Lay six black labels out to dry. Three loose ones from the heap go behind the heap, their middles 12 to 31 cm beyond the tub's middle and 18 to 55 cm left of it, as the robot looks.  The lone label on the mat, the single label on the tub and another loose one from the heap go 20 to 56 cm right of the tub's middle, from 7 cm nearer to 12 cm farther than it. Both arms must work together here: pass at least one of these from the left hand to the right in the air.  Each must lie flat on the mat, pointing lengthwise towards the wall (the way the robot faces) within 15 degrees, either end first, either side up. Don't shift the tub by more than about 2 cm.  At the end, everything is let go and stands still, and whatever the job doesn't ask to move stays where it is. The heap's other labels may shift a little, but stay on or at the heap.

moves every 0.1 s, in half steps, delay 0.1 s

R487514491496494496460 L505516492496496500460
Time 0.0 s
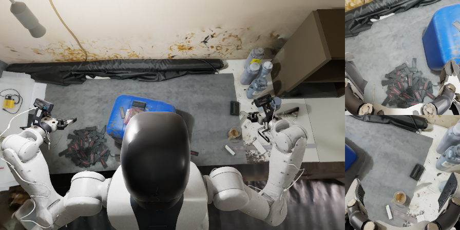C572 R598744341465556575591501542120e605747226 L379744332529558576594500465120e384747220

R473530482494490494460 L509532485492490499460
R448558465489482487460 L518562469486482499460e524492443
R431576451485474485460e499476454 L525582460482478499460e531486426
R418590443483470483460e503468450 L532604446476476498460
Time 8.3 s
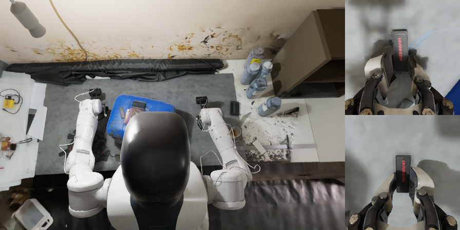C572 R553835355496596528599501511020e581766263 L394836367496595530599501512021e399755272

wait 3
R500500500498500500514 L500500500500500500515
R500500500500500500514 L500500500500500500515
R500500500500500500511 L500500500500500500511
hold
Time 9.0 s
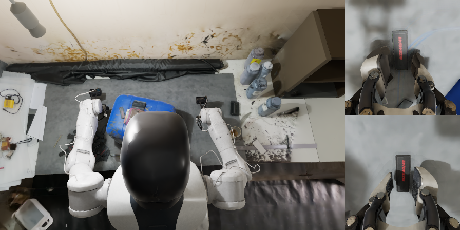C572 R553835355496596528599501511031e581766263 L394836367496595530599501512033e399755272

hold
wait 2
R500488500 L500480500
R500476500 L500462500
R502456500 L487440489498494500500
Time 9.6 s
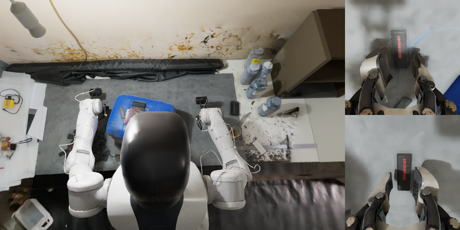C572 R553834354496596527599501511033e582766263 L394834367496595530599501511033e398755272

R504444496 L475430476494486498500
R505436484e542480495 L451448453490472497500
R506436472e553474489 L432470431486460499500
R508448466 L418490408482450499500
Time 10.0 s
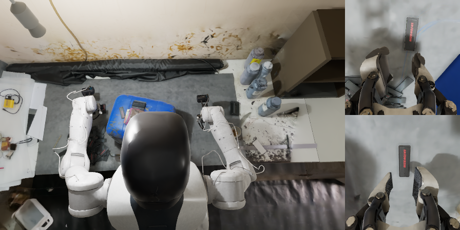C572 R554823352495596528599502510033e586764262 L388823361493597523597501526033e393753268

R506460466 L414494406480448499500
R506476474 L412500404480448499500e450472465
R505484484e538472500 L414500406480448499500e446466466
R503492492e539468511 L419506413480456501500
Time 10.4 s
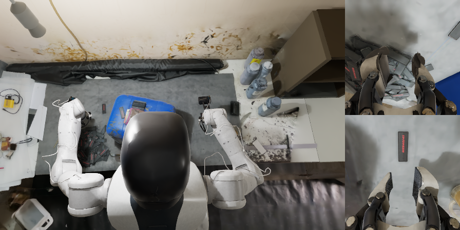C572 R554816346495596528599502511033e592761259 L371822342489599507581505559033e386751261

R506496500 L435514426484462499500
L461520455490476497500
L479522477496488498500e484486497
Re517482509 L495514492e486486499
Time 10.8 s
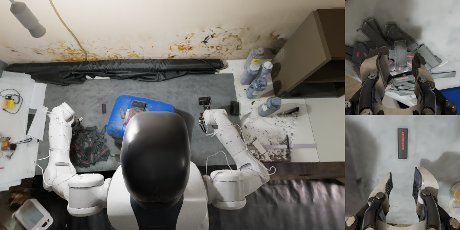C572 R555815345496596528599501511033e597757261 L361825330490599495566510575033e381748257

Re517482509 L490504493
R504496502
hold
hold
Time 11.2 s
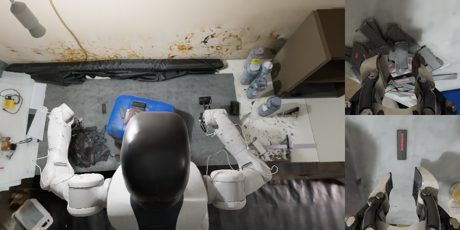C572 R555815346496596528599501511033e598756262 L360826329490599495565510575033e380746257

hold
hold
hold
hold
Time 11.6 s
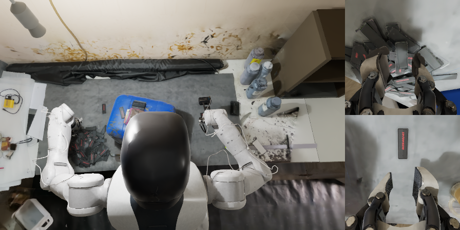C572 R555815345496596528599501511033e599755262 L360826329490599495565510575033e380746258

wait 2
L498510498494496496500
L496522498491492489500
L500536498489490485500
L500542498491490485500
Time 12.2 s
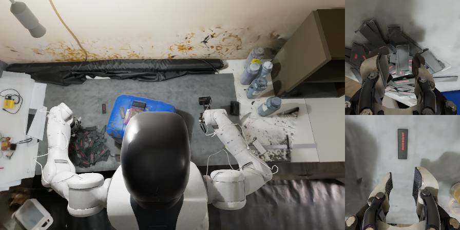C572 R555815346496596528599501511033e599755262 L359829329495599491563511577033e381746261

L502532498495494492500e504488532
L502518498e493486514
L494508496
L498506498
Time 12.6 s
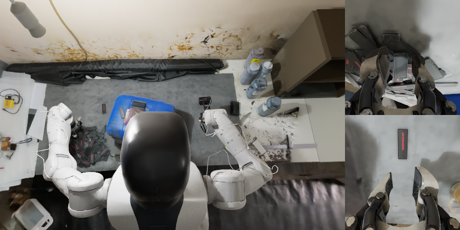C572 R555815346496596528599501511033e599755262 L359835328500599487561510579033e382745266

hold
hold
hold
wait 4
L500500500500500500478
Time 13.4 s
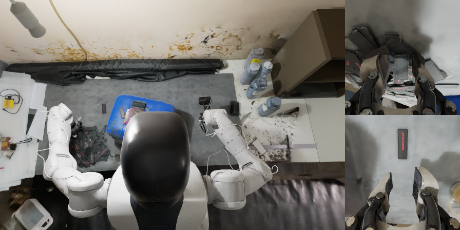C572 R555815346496596528599501511033e599755262 L359835328500599487561510579033e382745267

L500500500500500500478
L500498500500500500485
L500496500500500500492
L500496500500500500492e490490501
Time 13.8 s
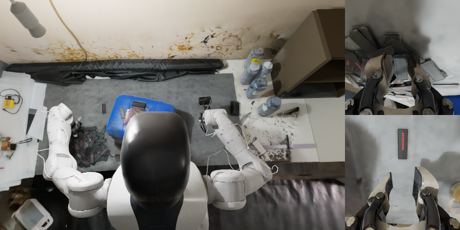C572 R555815346496596528599501511033e599755262 L359835328500599487561510579020e382745267

L498496500500498500492e490490501
L494498500
hold
hold
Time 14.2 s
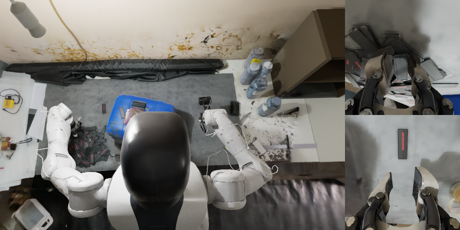C572 R555815346496596528599501511033e599755262 L359835328500599487560510579020e381744266

hold
R498486500500500506507 L498478502
R494472500499500510507 L498458506
R494448500501500518500 L499422510505504492490
R490432495498500524500e538464496 L503398510507508486490
R490412497500502530500e546454497 L506378506516514477490e441436458
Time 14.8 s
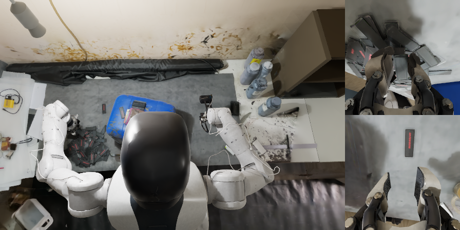C572 R552807345485595527599512511039e601753261 L360824330504599488562507578020e377739264

R490398501502502532500 L516372501522518467490e437422450
R484394501502502534500 L509368493522520467490
R480398495500502536500 L512370495522520465490
R472398494500502538500e525472490 L518370497522520465490
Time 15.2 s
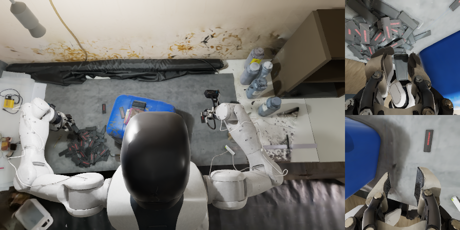C572 R548787344462589527593536510039e607747260 L365797331528596502569478569020e366725255

R468400494499502540500e525470492 L520372495522520465490
R464404496499502540500 L540380497524520464490
R456408495499502542500 L552388499524518464490
R441414490499502544500e492512495 L578402503523516461490
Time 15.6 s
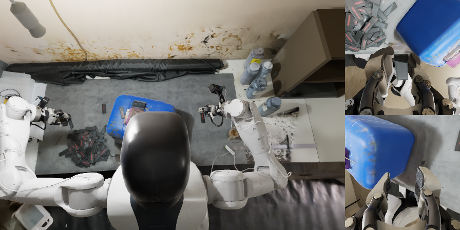C572 R541767343438574527578562508039e609745258 L373771332555582513567447552020e360710249

R433418488499502544500e490512495 L590416506523514461490
R425434485497500542500 L606432507522514463490
R415440484495500544500 L612444507520512465490
R405454482495500544500 L622458510518512467490
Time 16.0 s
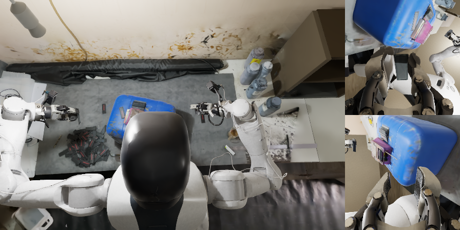C572 R529752341421555527558581507039e607748258 L390755334575563519554425537020e359704246

R401464482495500542500e440556492 L626468510518510469490
R395474479493498540500e435554490 L633474513518508469490e504524506
R395480479495498540500 L634480511516508471490e507540510
R393480479495498540500 L634482511516508471490
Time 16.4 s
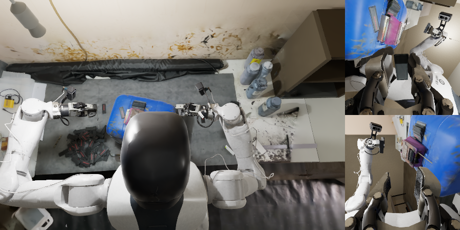C572 R507744338407527526529596504039e593761257 L418746337590539521535409522020e360709247

R393480477494498538500 L633478513516506469490
R395482477494498532500 L635478513516506469490
R397486479494498528500 L635480513516508469490
R413492482497498518500 L621480512516508473490
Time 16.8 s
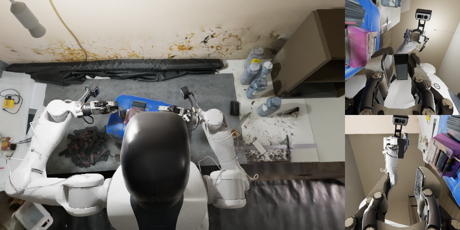C572 R486740334403505525505600501039e577770254 L445743341596517521515402510020e365724251

R429498487497500508500 L606480511514506477490e552582531
R452498493 L574484507509504483490e541560521
R468498494 L548488505505502488490
R486500499 L520494503
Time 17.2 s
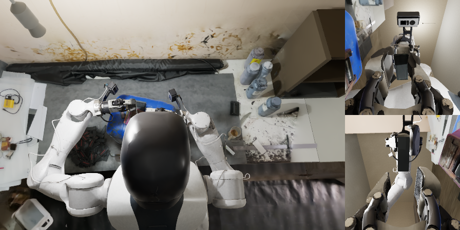C572 R473739332403499524499600500039e569772254 L464740342598502518501400502020e373738257

R494502500 L506498500
hold
hold
R486500501498500500500
R472500502494500500500
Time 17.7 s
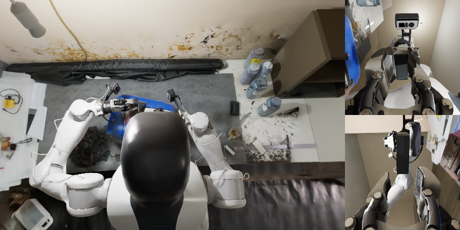C572 R472739331403500524499600500039e568772254 L465739343598501518500400502020e374739258

R466498498
R468498498
R476500496
R484500499
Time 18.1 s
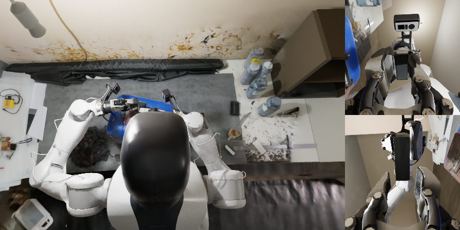C572 R467739331403500524500600497039e564773255 L465739343598501518500400502020e374739258

R492500499
hold
hold
hold
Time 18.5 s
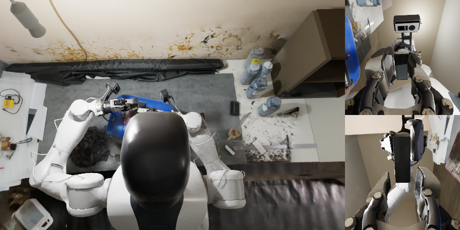C572 R465739331403500524499600497039e563773256 L465739343598501518500400501020e374739258

R500500500498500500471
R500500500498500500471
R500500500500500500481
R500500500500500500490
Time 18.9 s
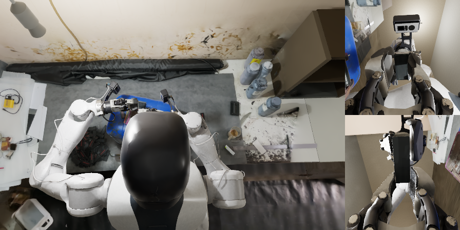C572 R465739331403501524500600496022e563773256 L465739343598501518500400501020e374739258

R500500500500500500490
R500500500500500500490
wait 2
L500500500500500500515
L500500500500500500515
L500500500500500500512
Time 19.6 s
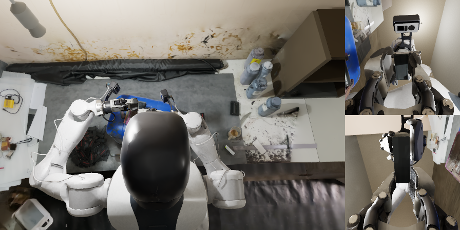C572 R465739331403501524500600497022e563773256 L465739343598501518500400501022e374739258

hold
hold
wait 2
R522500503 L488500497
R542500507 L474500496
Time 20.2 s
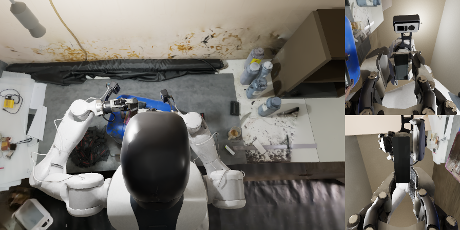C572 R465739331403500524500600496021e564773256 L465739343598500518500400501033e374739257

R579506515503500490490 L454504495500498506500
R603512519503500482490 L444506494497498512500
R622520528506500464490 L446506495496498524500
R628526530509500450490 L454508497494498534500
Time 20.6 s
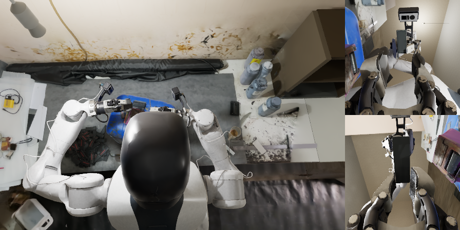C572 R481741334403509523509600497021e575770257 L456740341598507519506400502033e370734255

R632522537513500447490 L464504498493498542500
R632524535513500447490 L468502500493498546500
R630536534512500445490 L472502500495500548500
R628546534510502443490 L474504500493500546500
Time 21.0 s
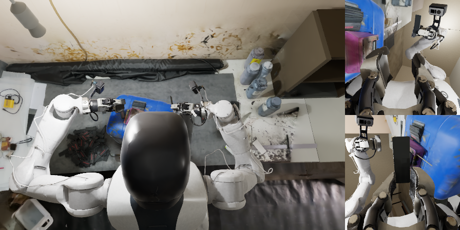C572 R507746340412541524544590505021e595757264 L448742341591537519536407509033e365723255

R618566530510502441490 L476500500493500546500
R607584523510500441490 L476500500493498546500
R585606514508500442490 L478500501495498546500
R569616511505500446490 L478502501493500544500
